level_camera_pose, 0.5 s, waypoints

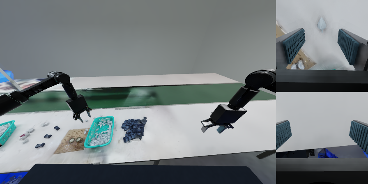R 445 467 272, -1 100 2, 100 1 -5, 84. L -428 516 413, 0 100 0, 52 0 85, 53. Base. Camera 559, 0 54 84, 100 1 0
R611617318499600502600501495084 L393629353500600500552500585053 B500500500

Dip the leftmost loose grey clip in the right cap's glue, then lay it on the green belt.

L393630353500600500546500589032
